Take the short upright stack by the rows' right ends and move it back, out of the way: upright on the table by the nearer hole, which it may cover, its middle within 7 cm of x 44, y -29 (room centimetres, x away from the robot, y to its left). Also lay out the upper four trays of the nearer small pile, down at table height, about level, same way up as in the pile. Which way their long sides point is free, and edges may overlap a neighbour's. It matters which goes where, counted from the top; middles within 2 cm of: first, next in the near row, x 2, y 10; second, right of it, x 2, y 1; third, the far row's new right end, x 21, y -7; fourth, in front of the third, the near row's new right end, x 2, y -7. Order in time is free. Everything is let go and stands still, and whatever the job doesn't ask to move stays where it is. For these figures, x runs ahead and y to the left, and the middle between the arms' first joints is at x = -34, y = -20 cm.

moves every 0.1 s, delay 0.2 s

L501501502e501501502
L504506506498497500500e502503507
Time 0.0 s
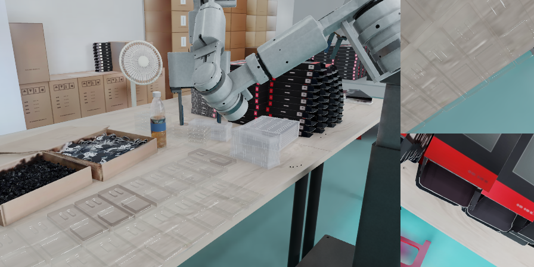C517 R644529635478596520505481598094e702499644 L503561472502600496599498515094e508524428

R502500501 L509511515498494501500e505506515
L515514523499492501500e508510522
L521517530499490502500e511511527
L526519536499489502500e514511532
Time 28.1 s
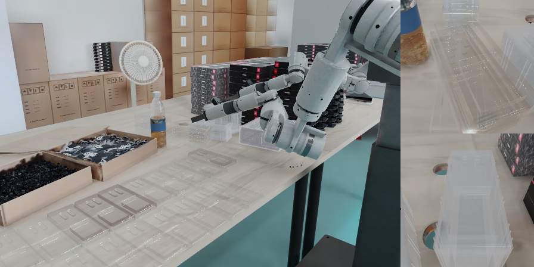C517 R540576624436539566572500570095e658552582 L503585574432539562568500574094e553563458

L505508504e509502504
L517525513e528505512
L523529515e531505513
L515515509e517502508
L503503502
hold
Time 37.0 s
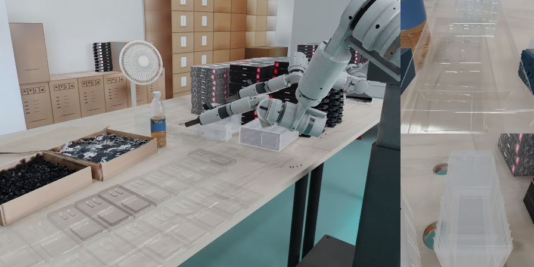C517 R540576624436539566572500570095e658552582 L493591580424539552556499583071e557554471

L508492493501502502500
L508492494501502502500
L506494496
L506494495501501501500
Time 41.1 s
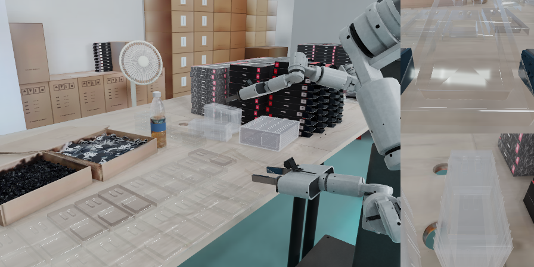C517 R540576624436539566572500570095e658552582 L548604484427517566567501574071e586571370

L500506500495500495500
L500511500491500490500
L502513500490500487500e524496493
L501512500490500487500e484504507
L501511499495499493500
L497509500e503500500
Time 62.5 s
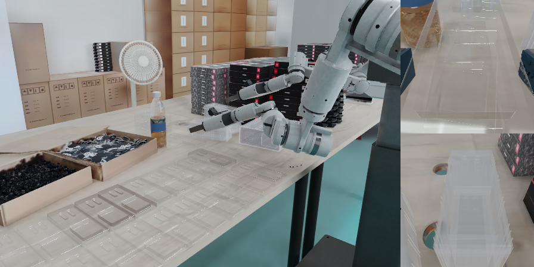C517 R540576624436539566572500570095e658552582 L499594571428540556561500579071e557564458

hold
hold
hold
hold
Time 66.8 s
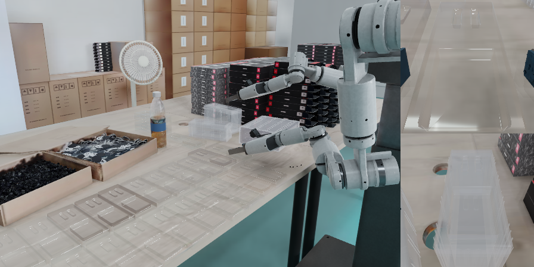C517 R540576624436539566572500570095e658552582 L536608550432540561567500575078e587581434

L495494504500500500508
L499498502
hold
hold
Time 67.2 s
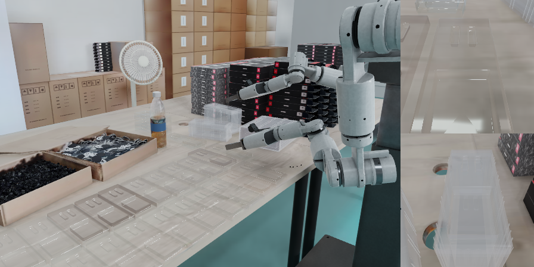C517 R540576624436539566572500570095e658552582 L535605552432540561567500574094e586580436

L496500504e496499503
L485501514500500502500e485496513
L469501526501500503500e473491524
L454498534502499503500e464485533
L443494535502497503500e459478538
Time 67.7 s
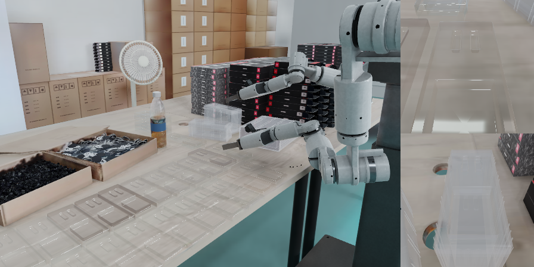C517 R540576624436539566572500570095e658552582 L530605555431539561567501575094e582579440

L437489532502496503500e459473538
L439485525502495502500e464472533
L449485516502495501500e473476526
L468488509501497501500e484484515
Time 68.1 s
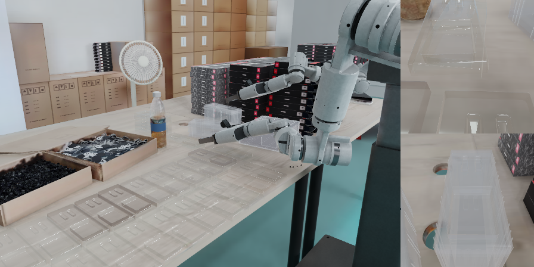C517 R540576624436539566572500570095e658552582 L506604568427535559563501578094e566571453

L488494504e494493506
L498499501
hold
hold
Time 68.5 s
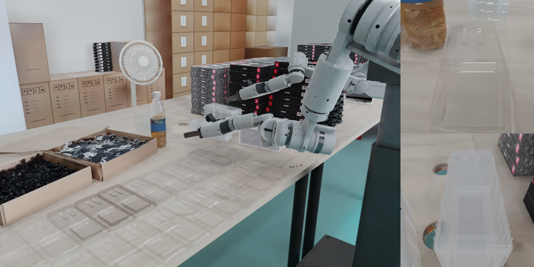C517 R540576624436539566572500570095e658552582 L494599572424533556559501580094e559564459

hold
L498505503
L496510506
L496510507500501500500
L498508505
L498508503
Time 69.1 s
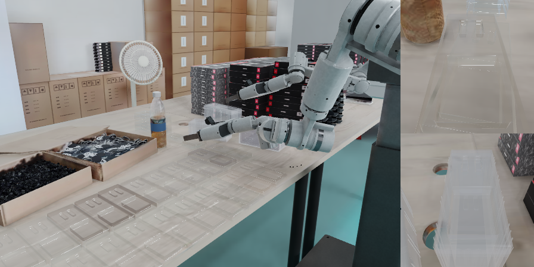C517 R540576624436539566572500570095e658552582 L494603573424534556560500580094e559563461

L499509502e495495504
L500508501
L499507500
L500508500
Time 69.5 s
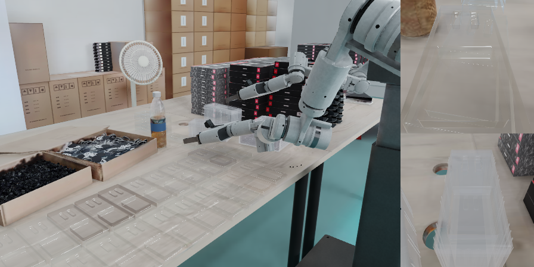C517 R540576624436539566572500570095e658552582 L494607575425534557560500580094e558561463

L500505500500500500495
L500501500500500500495
L500499500500500500491
L500500500500500500491
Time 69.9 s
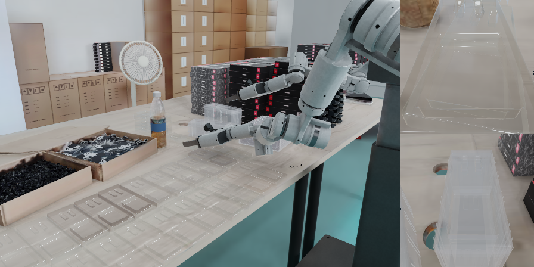C517 R540576624436539566572500570095e658552582 L493610574425534556560500580091e558560464

L500500500500500500491
L500500500500500500491
L500500500500500500491
L500500500500500500491
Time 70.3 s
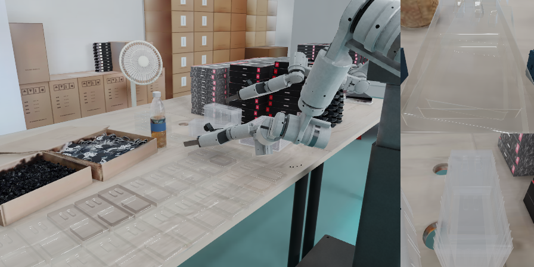C517 R540576624436539566572500570095e658552582 L493610574425534556560500580079e558560464

L500500500500500500491
L500500500500500500491
L500500500500500500491
L500500500500500500495
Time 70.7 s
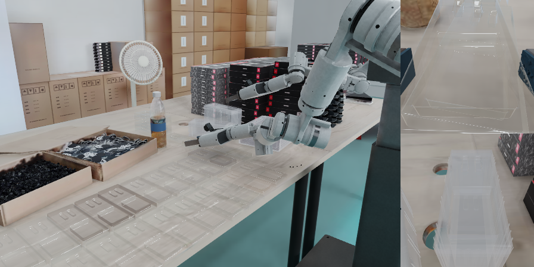C517 R540576624436539566572500570095e658552582 L493610574425534556560500580071e558560464

L500500500500500500495
L500494500500500500495
L500488500500500500506
L499492499
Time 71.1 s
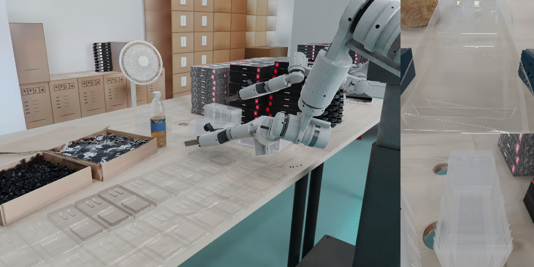C517 R540576624436539566572500570095e658552582 L493609574425534557560500580070e558560464

L502493498
L505489497
L502494497
L504495496501500501500
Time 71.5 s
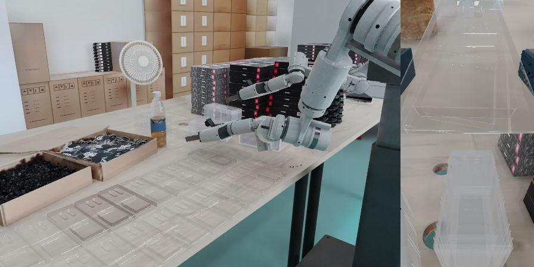C517 R540576624436539566572500570095e658552582 L494604575425534557561500579071e558562462

L507491494
L507491493501500502500
L508490495502500502500
L508491494502500502500
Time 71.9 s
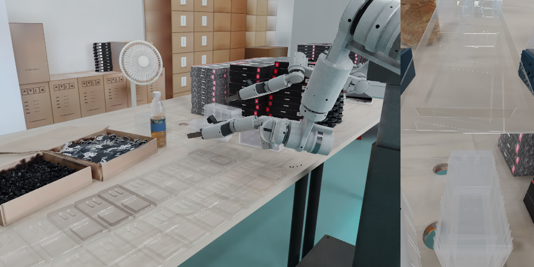C517 R540576624436539566572500570095e658552582 L496601573425532558561500579071e559564459

L505495496
L505495496501500502500
L507491495
L508491493501500502500
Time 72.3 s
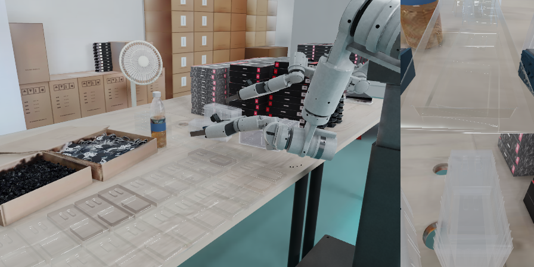C517 R540576624436539566572500570095e658552582 L499598571424529558561499580071e560567456

L507491493502500502500
L508491494502500503500
L505495497
L505494496
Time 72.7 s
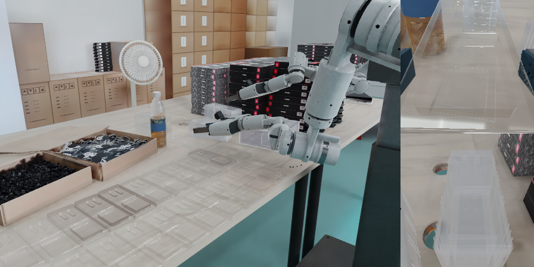C517 R540576624436539566572500570095e658552582 L502594568423525559561499579071e561569453

L506491494501500502500e510507493
L508491494502500502500e511507493
L508491494502500502500
L508490494
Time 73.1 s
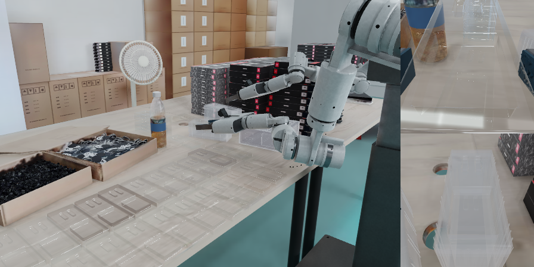C517 R540576624436539566572500570095e658552582 L505590566422522559560500580071e563571451

L505494496501500501500
L502499499
hold
hold
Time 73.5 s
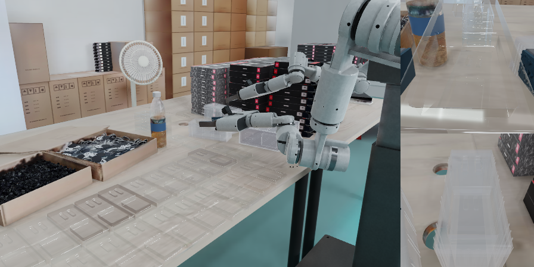C517 R540576624436539566572500570095e658552582 L507586564422519560561500579071e565572449

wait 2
L504503498e502502498
L515510494499502500500e510507491
L530519487498503499500e520513482
L544526480498504498500e529517473
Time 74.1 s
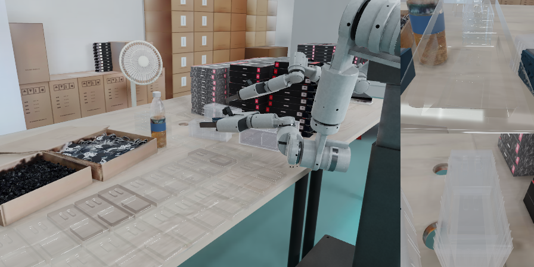C517 R540576624436539566572500570095e658552582 L509588563422519560561500579071e567573447

L554529474497505498500e537518466
L562529466497505497500e545517459
L566525461497505496500e550513454
L565519457497504496500e553507452
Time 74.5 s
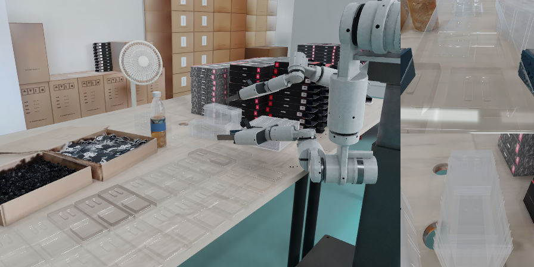C517 R540576624436539566572500570095e658552582 L528598554426523563565501576071e580580436

L562516454497503496500e553501451
L557510454498502497500e552495453
L549502456498501497500e548490457
L540498461497500497500e541487463
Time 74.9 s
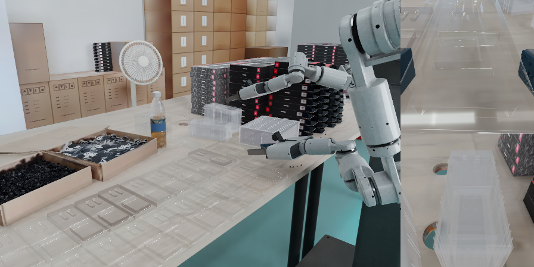C517 R540576624436539566572500570095e658552582 L555605536431528566569500572071e601582416

L532496467497500498500e535486469
L523498475498500498500e526487477
L512498485e514492487
L505500494e505497496
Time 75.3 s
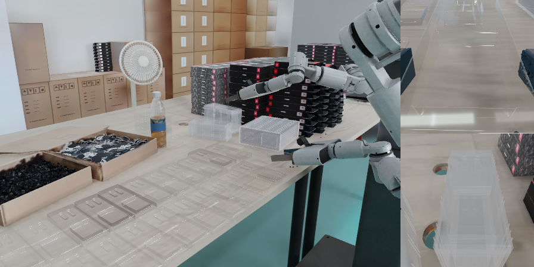C517 R540576624436539566572500570095e658552582 L571604521432533566570500572071e617577402

hold
hold
hold
hold
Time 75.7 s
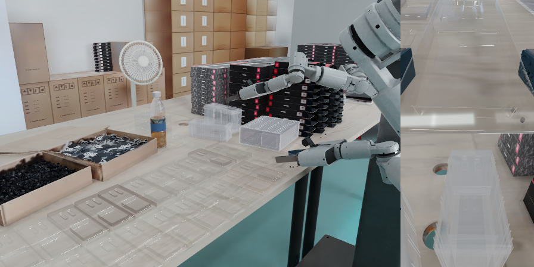C517 R540576624436539566572500570095e658552582 L573604518432534566570500572071e620576398

L500506500
L500512501
L500513501e504499502
L499509500e508497501
L500508500
L501509500
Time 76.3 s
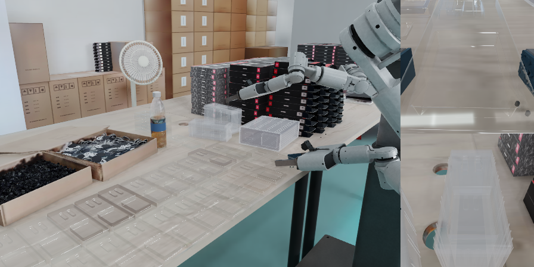C517 R540576624436539566572500570095e658552582 L572608518432533566570500571071e620576399

L500510500
L499509500
L499505500500499500514
L500501500500499500507e504498501
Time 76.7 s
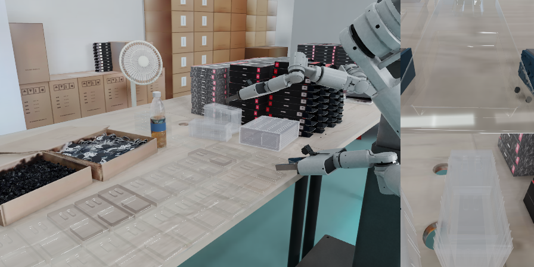C517 R540576624436539566572500570095e658552582 L573612519433534566570500571071e620576399

hold
hold
hold
hold
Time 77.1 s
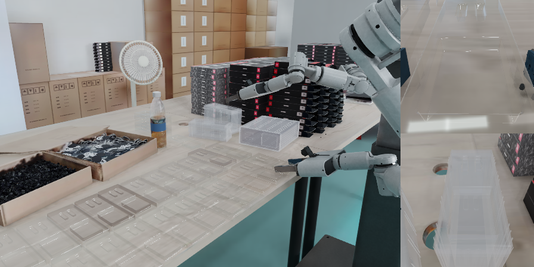C517 R540576624436539566572500570095e658552582 L573612519432533565569500572078e621576399

hold
L500494500
L500488500
L500492500
L500492499
L499489499
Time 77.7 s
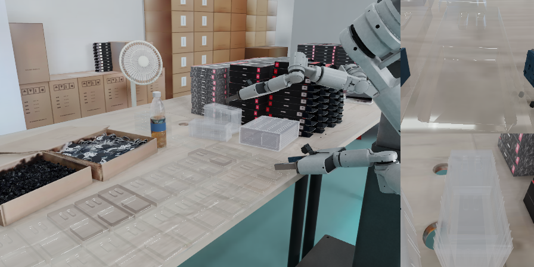C517 R540576624436539566572500570095e658552582 L573610518432533565569500572078e622575399

L499487498500500500516
L498487497500500500516
L497487496500500500508
L497487496e510494495
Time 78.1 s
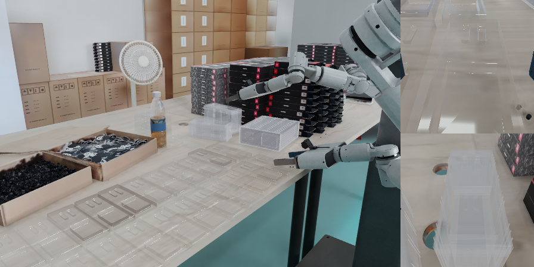C517 R540576624436539566572500570095e658552582 L572605518432533565569501572090e624574398

L498490498e510494496
L500496499
hold
hold
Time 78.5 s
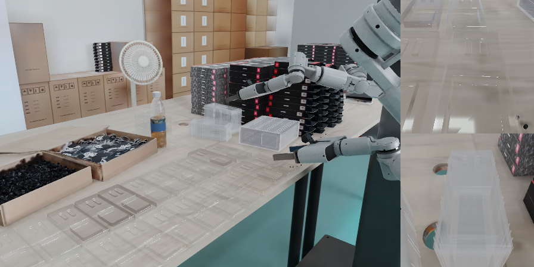C517 R540576624436539566572500570095e658552582 L571600517432533565569500572094e627572397

hold
hold
hold
hold
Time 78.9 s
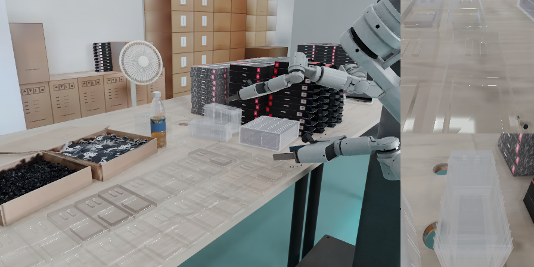C517 R540576624436539566572500570095e658552582 L571600517432533565569500572094e627572397

hold
hold
hold
hold
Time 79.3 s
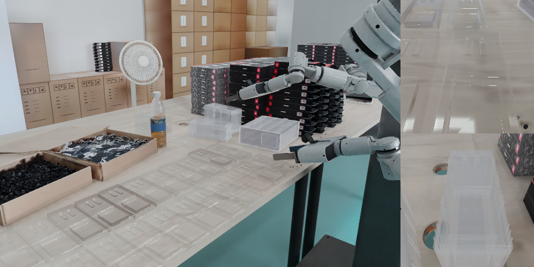C517 R540576624436539566572500570095e658552582 L571600517432533565569500572094e627572396

hold
hold
hold
hold
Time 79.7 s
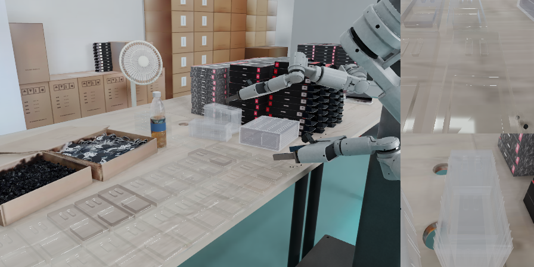C517 R540576624436539566572500570095e658552582 L571600517432533565569500572094e627572396

done
